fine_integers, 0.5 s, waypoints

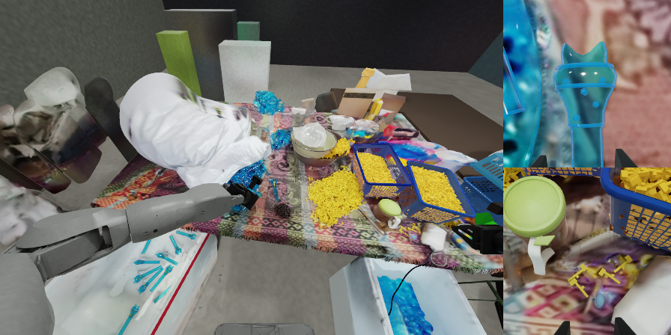R 391 -597 194, 71 0 -71, 0 -100 0, 22. L 616 62 24, 45 -30 -84, -65 -76 -7, 34. Base. Camera 161 59 715, 69 0 -72, 0 -100 0
39054,-59706,19380,-29004,-60,-12029,2216,61641,6207,2393,27049,-10310,8279,3413,0,0,0

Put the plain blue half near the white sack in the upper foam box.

39076,-59687,19395,-29007,-58,-12027,2165,61850,5988,1854,26971,-10402,8183,3466,-1,5,2
